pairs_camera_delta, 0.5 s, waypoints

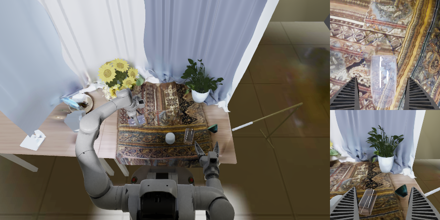R 250 201 1215, 4 -59 80, 100 2 -3, 119. L -213 58 1488, 8 45 89, 30 84 -45, 108. Camera 1365, 0 -54 -84

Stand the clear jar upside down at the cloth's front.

L: position x=+4 y=+26 z=+43 rotation rx=-0.6 ry=+0.6 rz=+1.1 grip=+1
